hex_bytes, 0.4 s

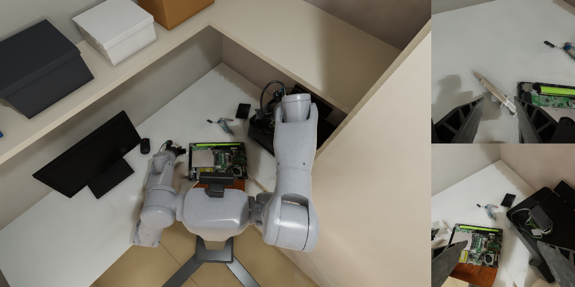R 209 773 542, -8 82 56, 99 0 14, 82. L -208 1221 609, 10 73 68, 98 -18 6, 36. Camera 1317, 0 88 47, 100 0 0

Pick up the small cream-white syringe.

80080080080080080002081D7BF8A894B65066891D
